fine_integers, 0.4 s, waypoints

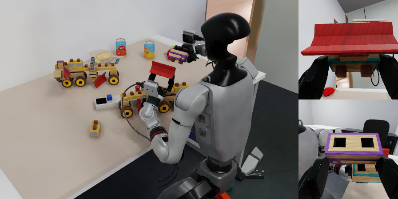R 208 -8 269, -41 91 12, 91 40 8, 63. L 225 47 222, 24 -68 69, -92 -39 -6, 63. Camera -525 738 754, 65 -54 -54, -64 -77 -1
20788,-819,26855,-7794,-13117,-9955,6322,22453,4708,22203,7501,-5748,18712,6325

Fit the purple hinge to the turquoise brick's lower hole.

21018,-791,26154,-8976,-14458,-9260,4962,22455,4716,22210,7498,-5742,18712,4976
